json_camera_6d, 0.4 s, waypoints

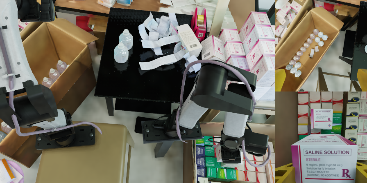R 347 215 956, 29 39 88, -6 92 -39, 60. L -307 -218 724, -8 -7 99, 100 -6 8, 94. Camera 895, 4 -42 -91
{"right": {"position": [0.347, 0.215, 0.956], "rotation": [0.957, -0.060, -0.285, -0.059, 0.919, -0.389], "gripper": 0.060}, "left": {"position": [-0.307, -0.218, 0.724], "rotation": [-0.058, -0.996, -0.070, 0.995, -0.063, 0.077], "gripper": 0.094}}

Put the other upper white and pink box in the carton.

{"right": {"position": [0.334, 0.255, 1.046], "rotation": [0.966, -0.034, -0.257, -0.068, 0.923, -0.378], "gripper": 0.054}, "left": {"position": [-0.307, -0.218, 0.724], "rotation": [-0.058, -0.996, -0.071, 0.995, -0.063, 0.077], "gripper": 0.094}}
